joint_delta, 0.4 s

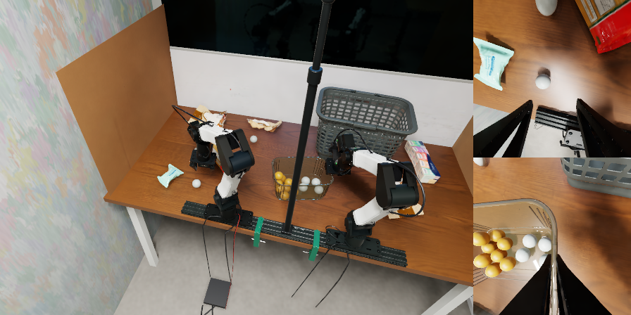R joints 20 71 41 -28 -5 7, 282 -136 122, 47 25 -85, 27 -95 -13, 7. L joints 43 71 48 -58 -1 35, 155 406 118, 10 14 -98, 17 -98 -12, 60. Camera -691 41 1022, 71 18 -68, 25 -97 0

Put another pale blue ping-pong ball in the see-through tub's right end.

R501505502493502499493 L541551487539503555499
